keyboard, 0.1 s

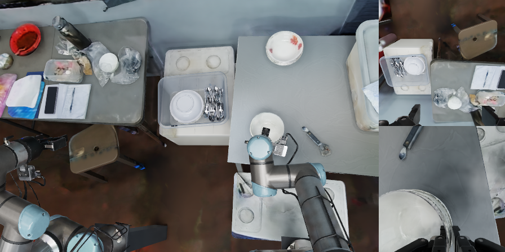R 62 1236 264, 8 97 24, -31 25 -92, 12. L -645 897 244, 2 87 49, -100 0 6, 88. Camera 1313, -19 94 27, 98 19 0

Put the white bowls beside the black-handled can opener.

R> r9 x12
